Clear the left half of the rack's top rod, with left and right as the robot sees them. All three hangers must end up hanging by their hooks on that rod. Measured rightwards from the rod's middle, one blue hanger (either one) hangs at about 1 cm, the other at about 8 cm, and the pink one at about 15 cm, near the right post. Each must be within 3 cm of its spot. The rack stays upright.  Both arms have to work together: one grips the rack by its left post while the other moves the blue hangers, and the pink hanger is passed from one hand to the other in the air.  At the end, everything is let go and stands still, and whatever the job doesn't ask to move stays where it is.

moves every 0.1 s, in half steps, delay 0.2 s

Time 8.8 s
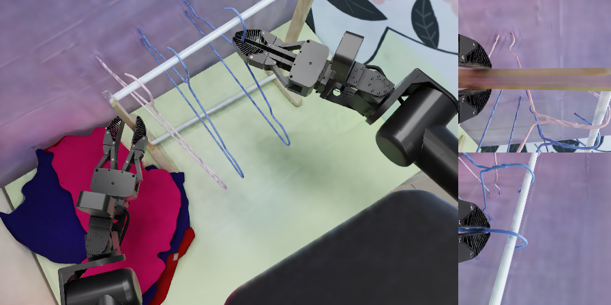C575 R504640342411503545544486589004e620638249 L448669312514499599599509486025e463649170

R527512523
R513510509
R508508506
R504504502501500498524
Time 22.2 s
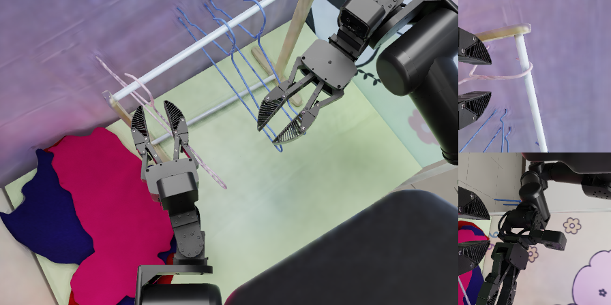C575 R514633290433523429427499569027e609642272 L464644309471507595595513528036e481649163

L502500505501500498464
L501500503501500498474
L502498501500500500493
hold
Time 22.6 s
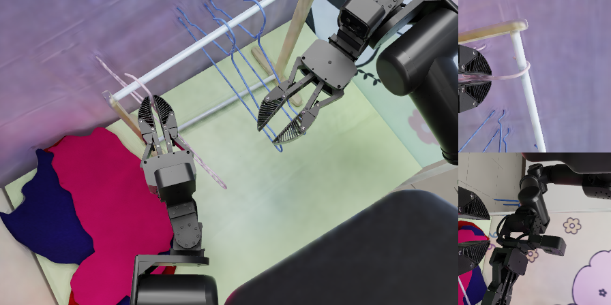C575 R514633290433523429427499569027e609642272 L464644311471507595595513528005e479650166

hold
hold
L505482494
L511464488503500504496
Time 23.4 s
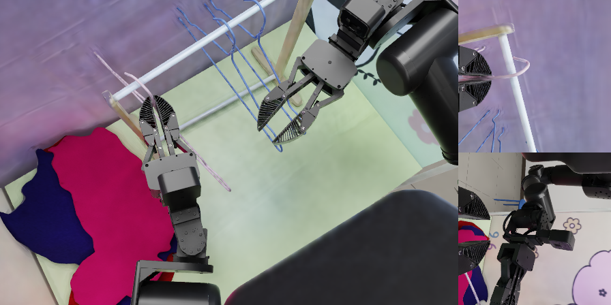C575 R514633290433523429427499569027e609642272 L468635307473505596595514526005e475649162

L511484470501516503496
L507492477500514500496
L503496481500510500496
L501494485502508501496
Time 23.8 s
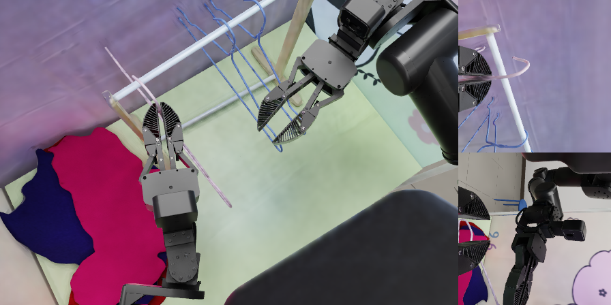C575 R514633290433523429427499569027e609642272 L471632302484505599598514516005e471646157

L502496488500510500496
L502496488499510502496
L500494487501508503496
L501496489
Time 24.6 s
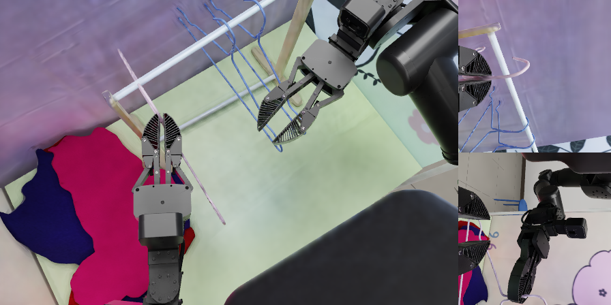C575 R514633290433523429427500569027e609642272 L472631298493505600599515506004e466642151

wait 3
L502500501500502500496e500500500
L505498503501506498496e501500498
L508498502501510498496e505500498
L510500503501514498496e510502498
L512498502502518496496e512502499
L513496500502522496496e514502498
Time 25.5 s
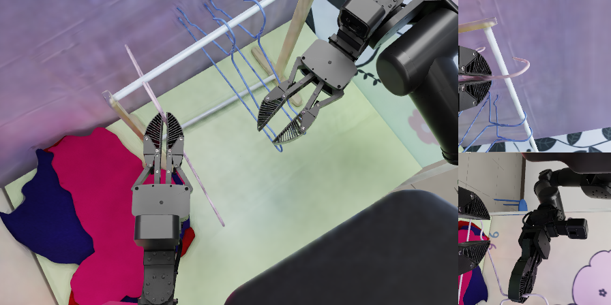C575 R514633290433523429427500569027e609642272 L475630298503504600599513497004e467642151

L513496496502524496496e516502499
L514494489501526498496e517502498
L514494482503528499496e518502496
L511494474503528499496e521500495
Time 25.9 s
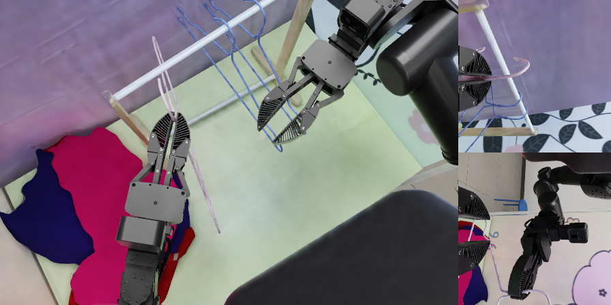C575 R514633290433523429427500569027e609642272 L480629296524502597596512476004e470642150

L510500467502528501496e521500495
L509498460502528501496e521500495
L506500454502528501496e521500495
L502500447501528503496e521500495
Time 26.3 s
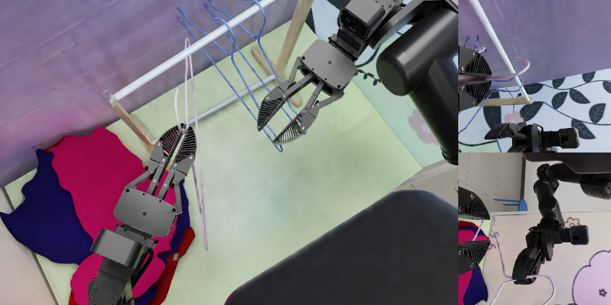C575 R514633290433523429427500569027e609642272 L484628288546500589588513455004e474642149

L502504445501526503496e521500495
L500506444503524504496e521498495
L498510443500522504496e518498496
L496510446500520504496e516498495
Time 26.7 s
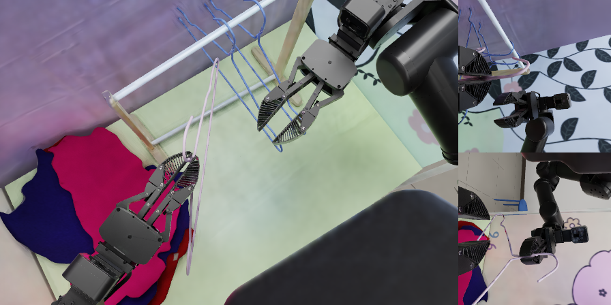C575 R514633290433523429427500569027e609642272 L486628278562500579578516439004e477642148

L496508451500516504496e513498496
L496508460498512504496e513498497
L498506470499510502496e510500498
L498504483e504500500
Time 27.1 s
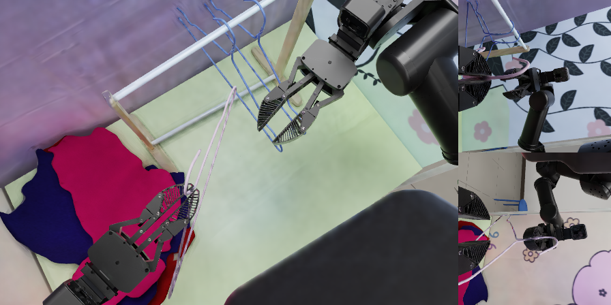C575 R514633290433523429427500569027e609642272 L486630267572503570568518429004e480642147

L497502494e503500499
hold
hold
hold
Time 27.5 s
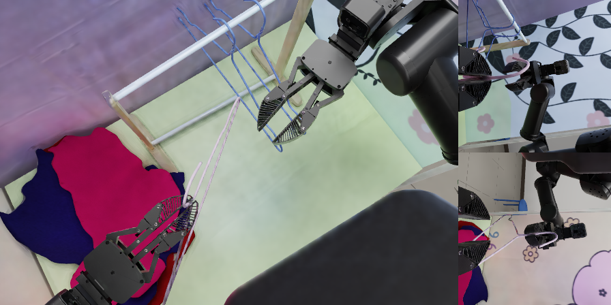C575 R514633290433523429427500569027e609642272 L486630265573503568567518428004e479642148

hold
R500500500500500500507 L513500509500514500496
R500500500500500500507 L528500516497528501496
R500500500500500500513e528478515 L535500523499534502496
R500500500500500500509e539472520 L539498525499536502496
R504506497499500497512 L536498526499536502496
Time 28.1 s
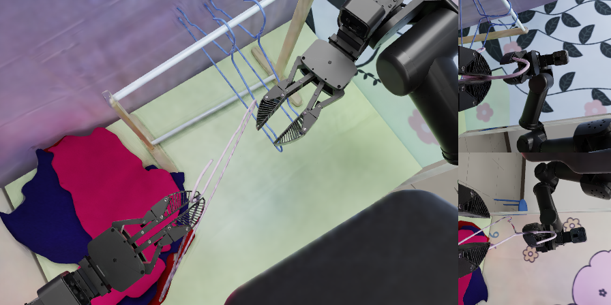C575 R513633290432522430428499569035e610642273 L490630267583504556554518418004e472645155

R498502495497500501509 L535498525501534503496
R491510486499500502505e532474512 L527500518499524502496
R486520479e541468512 L519500512499516502496e459498535
R495518484 L508500506499510502496e468494515
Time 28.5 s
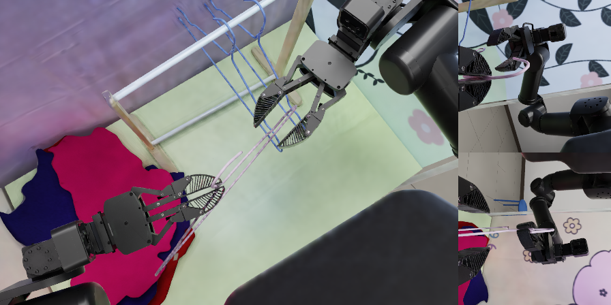C575 R513635289433523430428499569046e614639274 L498630271594505534533517407004e461648168

R494512486
R491512486
R490512484e524480510
R491508486e527476514
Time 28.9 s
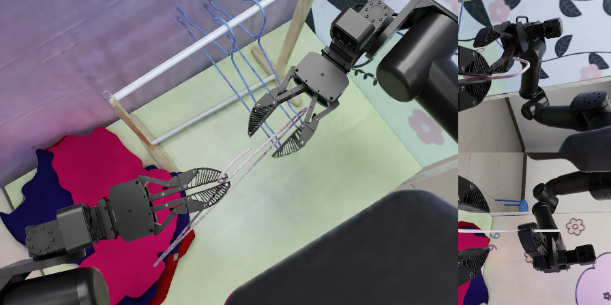C575 R511638286433523429427499569046e617636275 L498630272595506532530517406004e458647171

R497510489
R497506494 Le488494494
R496504495497502501494 Le486492493
R496504495497502501494
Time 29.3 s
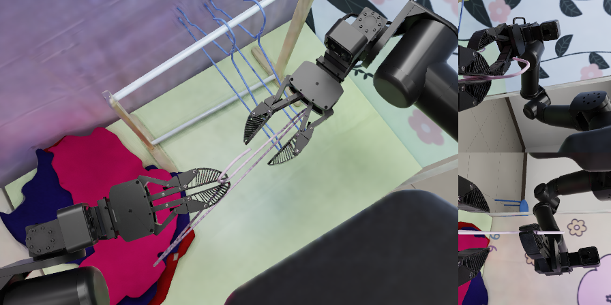C575 R510640284433523429427499568046e618635275 L498630272595506531530517406004e458647170

R495506493498502499495e516484508
R495506493e517482511
R500502496499500502460
R499498497499500502460
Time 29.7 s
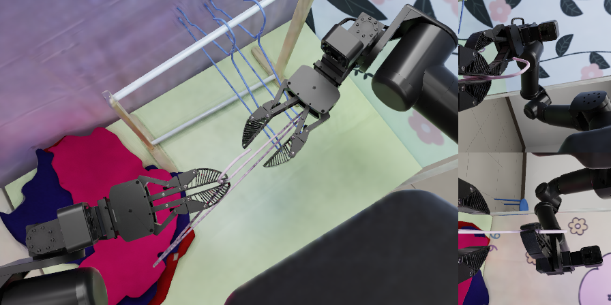C575 R509641283433523429427500569036e619635275 L498630272595506531530517406004e456646170

R500498500497500501470
R500498500497500501490
hold
R502496496
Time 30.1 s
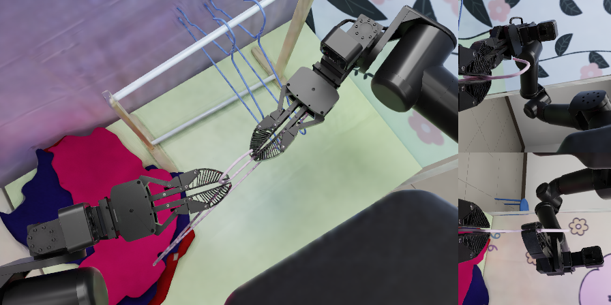C575 R509641283433523429427499569005e619635275 L499630272595506531530517406004e456646170

R502496496
R501496498
R501496498
R502498496
R502498496
R502498496
R502498496
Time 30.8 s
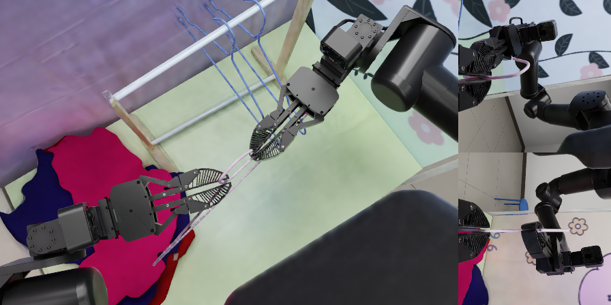C575 R509641283433523430428499569005e619634275 L499630272595506531530517406004e456646170

R502498496
R502498496
R502498496 L497500501500498500540
R502498496 L497500501500498500540
L500500500500500500538
L504502497500500500520
L504502497500500500509
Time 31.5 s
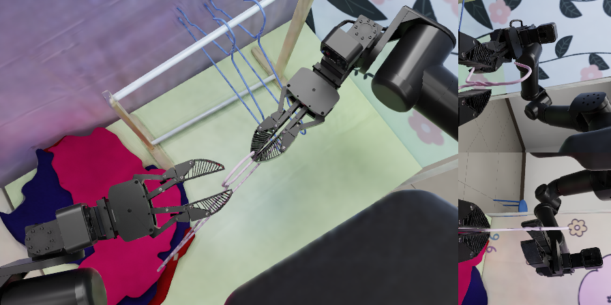C575 R509641282433522429427500568004e620634275 L498630272595506532531517406041e456646170

hold
hold
hold
hold
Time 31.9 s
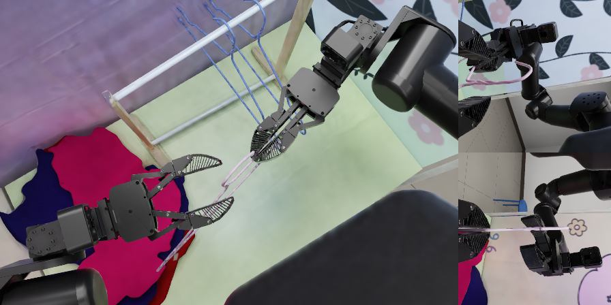C575 R509641282433522429427500569004e620634274 L498630272595506532531517406049e456646169

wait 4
Re502498496
R502500496497504501497e506500488
R503502490495508506497e513500471
R505502487491512509497e518498457
R508502484488516510497e523496447
R513502484487520511497e528492433
R519502485485524512497e530484423
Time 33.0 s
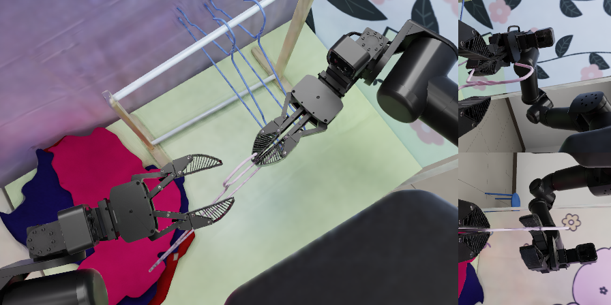C575 R510641280425512435435500576004e624632265 L498630272595506532531517406049e456646169

R526500489481528510497e533476414
R532500494482534509497e536464408
R542500501483538507497e537450402
R553500507484542505497e536438399
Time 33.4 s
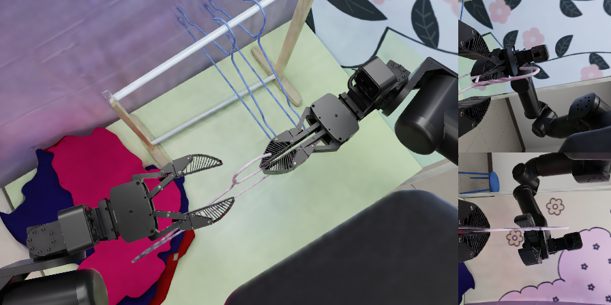C575 R514641279413500450450504587004e630628251 L498630272595506532531517406049e456646169

R562500514485546503497e533424400
R574500518485548499497e529410405
R586500522488550494497e524396409
R595496524489550490497e518386417
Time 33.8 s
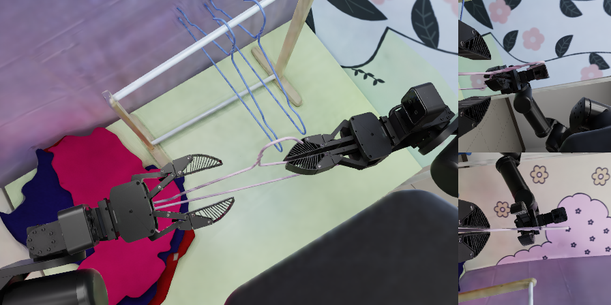C575 R526640282402493482481512597004e636613232 L498630272595506532531517406049e456646169

R603492524491548486497e510378429
R607488524495546484497e502374440
R610484523498544481497e493374452
R609478520499540479497e488374462
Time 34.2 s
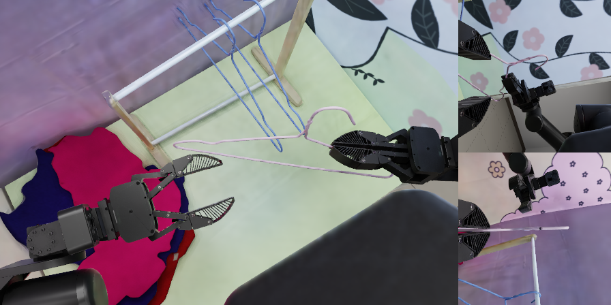C575 R549637290402501522522517596004e638587217 L498630272595506532531517406049e456646169

R604472517500536478497e480378474
R596468516503532477497e475386483
R585464514504528479497e473398491
R574464513504524479497e472410497
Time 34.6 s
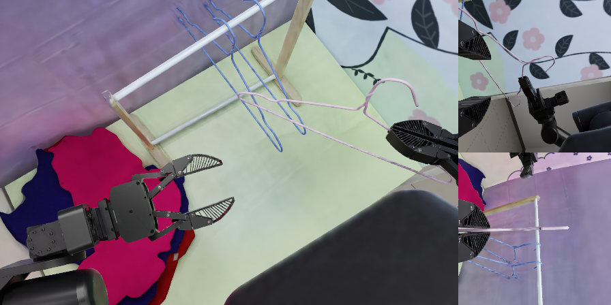C575 R568632294411513545546511588004e635567211 L498630272595506532531517406049e456646169

R560466511505518482497e474424502
R546470508503514486497e478440504
R533478506503510490497e482456504
R519486503501504494497e489474503
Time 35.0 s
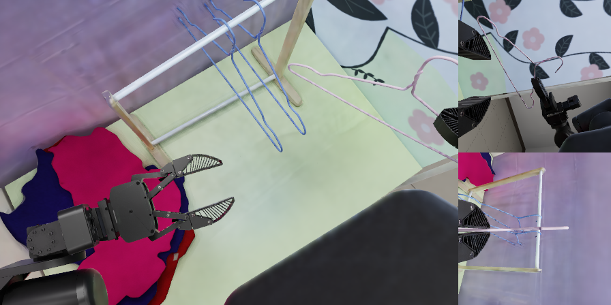C575 R581625297421521558560503580004e631552211 L498630272595506532531517406049e456646169

R506494501e495488502
hold
hold
hold
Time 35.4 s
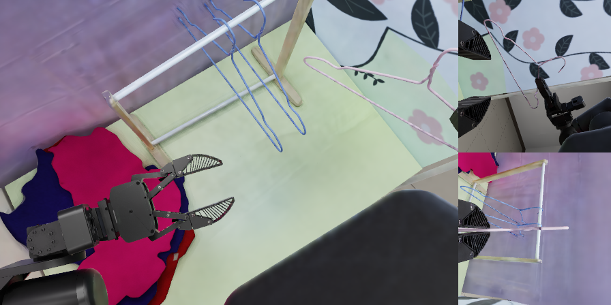C575 R583623297423523559561501579004e629548211 L498630272595506532531517406049e456646169

hold
R496504503e500506496
R492516507499502502497e505520491
R483530516497506505497e509538487
R472544524495508506497e513554484
R459556531492508507497e514570482
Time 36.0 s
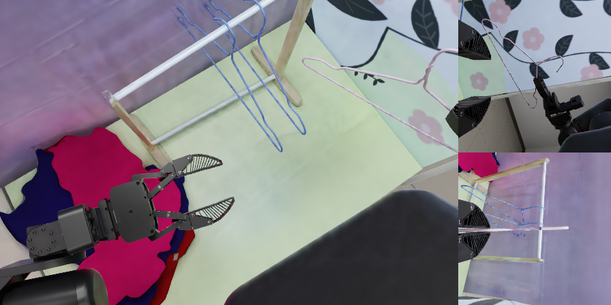C575 R582627299424524561563502578004e630552210 L498630272595506532531517406049e456646169

R448562536491508509497e514586482
R438566542492508507497e514600487
R431566547493508505497e509610491
R423562553494508503497e504616497
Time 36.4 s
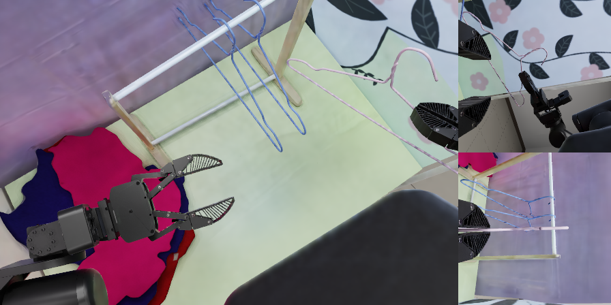C575 R573641306428527564568510573004e632568207 L498630272595506532531517406049e456646169

R419556557496508500497e499620506
R418546559499506497497e494620515
R421536561500506496497e489616521
R428526562503506495497e484610528
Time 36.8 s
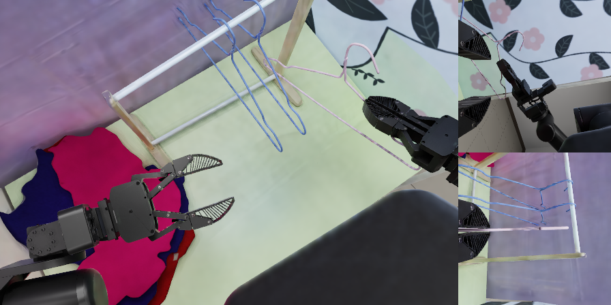C575 R559656316433532567573512567004e632590208 L498630272595506532531517406049e456646169

R435514561506506492497e479602532
R445506559505508491497e478590534
R453498552505506494497e478576534
R462492543507504495497e482560531
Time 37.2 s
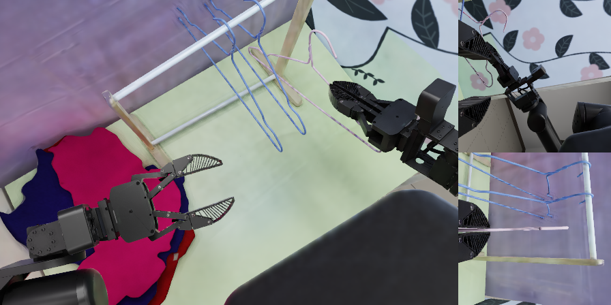C575 R548662328440537571578506562004e629609213 L498630272595506532531517406049e456646169

R475492532505504494497e485544524
R483492520e490526515
R491494509e496512507
R496498503
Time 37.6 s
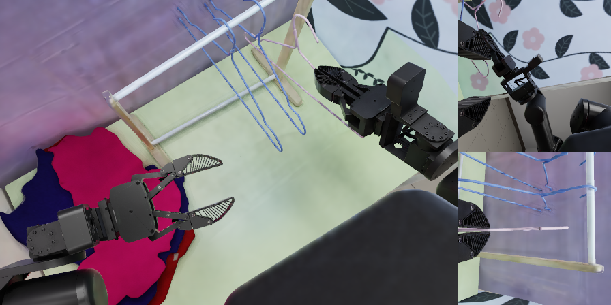C575 R543661335444537574580500560004e626619217 L498630272595506532531517406049e456646169

hold
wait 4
R485494524495502497497
R470488545491504495497
R457466561496504495497e500560604
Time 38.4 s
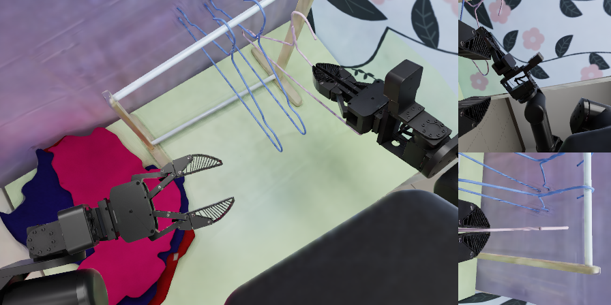C575 R542663336445540573580501560004e625623222 L498630272595506532531517406049e456646169

R456468563494504495497e491560617
R472474542
R472462542502500501497
R467466546496500498497
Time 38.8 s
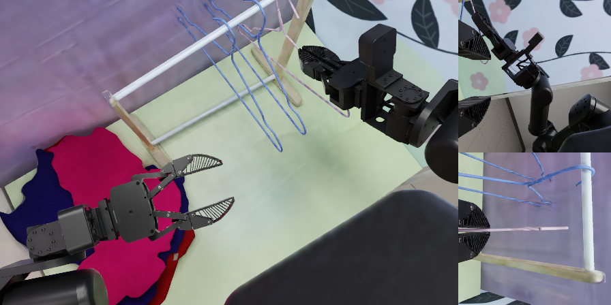C575 R534658347448545573582501558004e623633239 L498630272595506532531517406049e456646169

R477466540e477528571
R481458537503500499497
R478458534496500498497
R482428531
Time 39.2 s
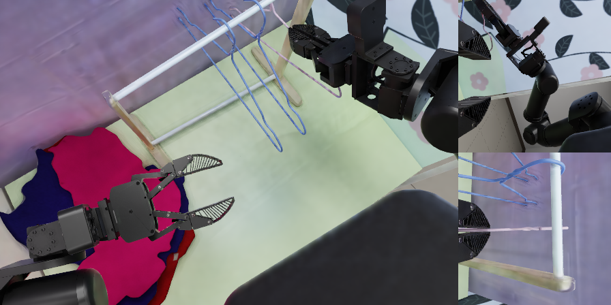C575 R529653354449549571582502558004e615640254 L498630272595506532531517406049e456646169

R495418518
R512442495513502509497
R522468480522502514497e578456405
R527528453517500511497e592432365
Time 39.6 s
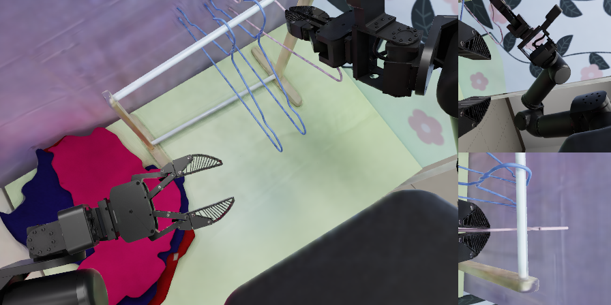C575 R528640357448544573582502557004e613641257 L498630272595506532531517406049e456646169

R523552456513498509497
R515558458504498509497
R512548472503500506497
R508538484503500504497e518474473
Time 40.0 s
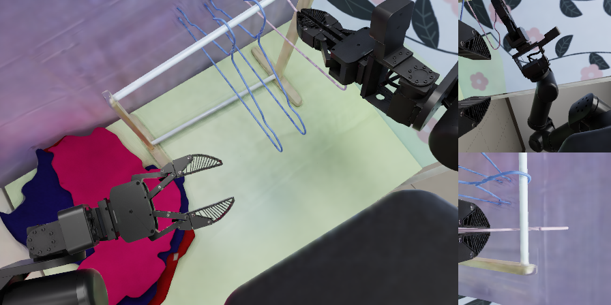C575 R532644351445529578582501557004e624633239 L498630272595506532531517406049e456646169

R506536488501500503497e519478490
R505528491503498504497
R502524492
R503518495500500500497
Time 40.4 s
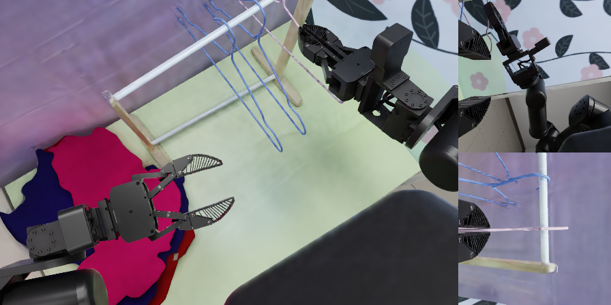C575 R533649349443524579581501558004e626629234 L498630272595506532531517406049e456646169

R502510496502500501497
R502510496
R504514497e511490506
R502512496e513490509
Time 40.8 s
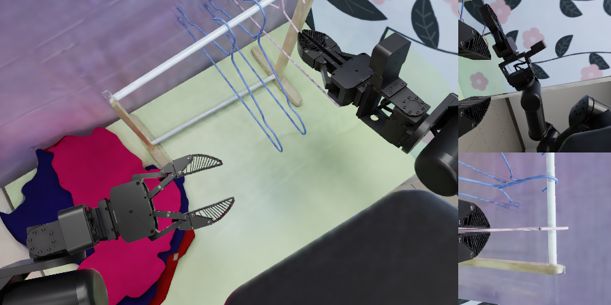C575 R534652348443523579581501558004e627628233 L498630272595506532531517406049e456646169

R500512496
R502508496
R501504498
hold
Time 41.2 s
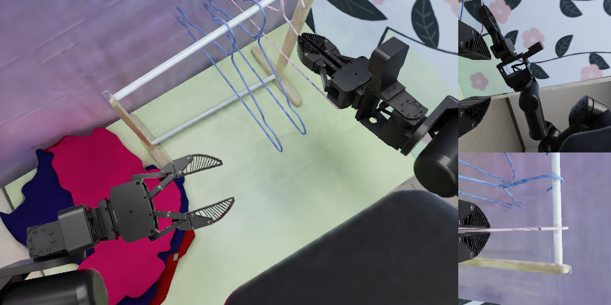C575 R534653348443523579582502558004e628627234 L498630272595506532531517406049e456646169

hold
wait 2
R500500500500500500533
R500500500500502500533
R500500500500500500527
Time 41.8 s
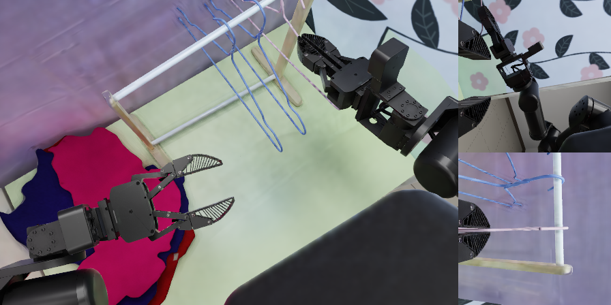C575 R534654348444523579582501558017e628627233 L498630272595506532531517406049e456646169

R498500499499500502511
hold
hold
hold
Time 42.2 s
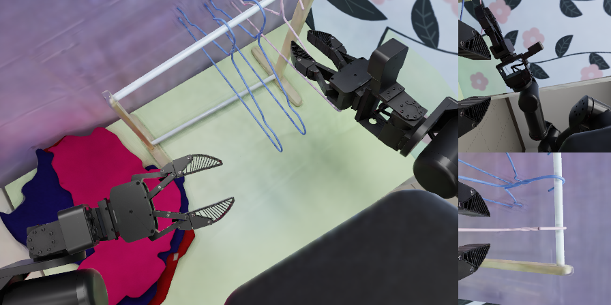C575 R534654348444524579582502558036e628627233 L498630272595506532531517406049e456646169

hold
R514494482
R526488464
R535486453
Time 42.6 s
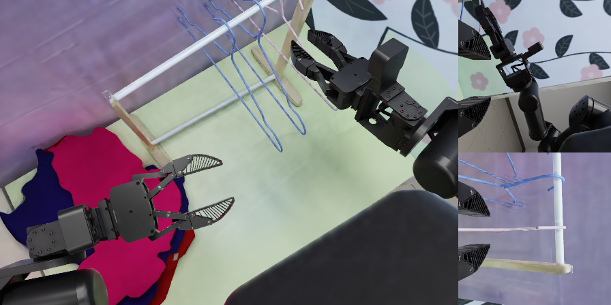C575 R535653347443523579582502558036e628625231 L498630272595506532531517406049e456646169

R537484449
R536484451e532428465
R535486453e533422472
R526494464
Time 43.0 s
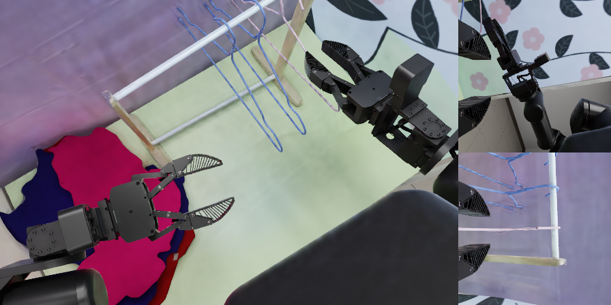C575 R542649337444522580582503557036e632615223 L498630272595506532531517406049e456646169

R517498475
R508496488
R503498495e510486507
Re511492510
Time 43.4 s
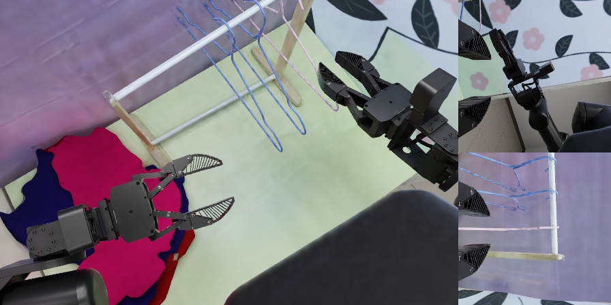C575 R545648332444523579582502557036e635606219 L498630272595506532531517406049e456646169

hold
hold
hold
hold
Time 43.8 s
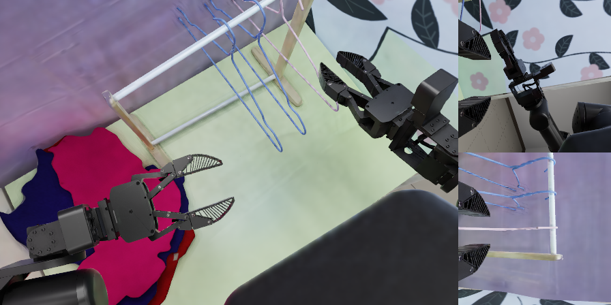C575 R545647332444523579582502557036e636605220 L498630272595506532531517406049e456646169

hold
hold
hold
hold
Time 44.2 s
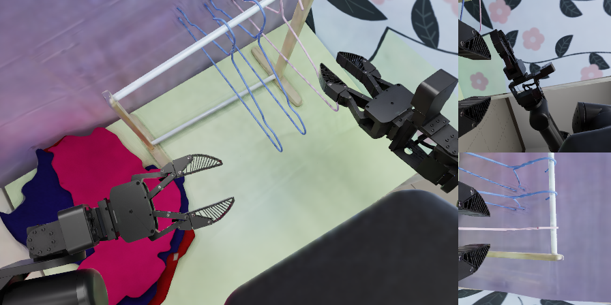C575 R545648332444523579582502558036e636605220 L498630272595506532531517406049e456646169

hold
hold
hold
hold
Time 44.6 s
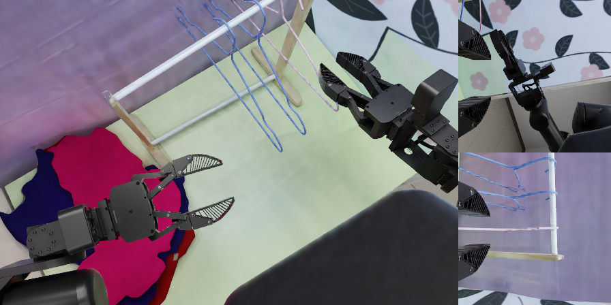C575 R545648332444523579582502558036e636605220 L498630272595506532531517406049e456646169

hold
hold
hold
hold
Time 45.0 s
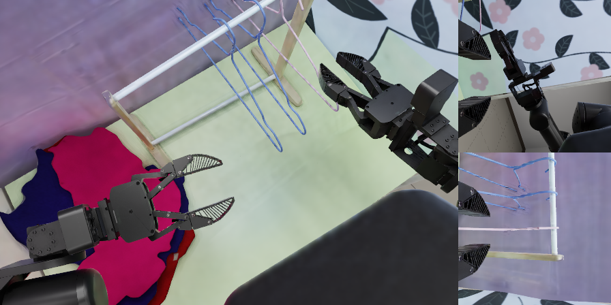C575 R545648332444523579582502558036e636605220 L498630272595506532531517406049e456646169

done
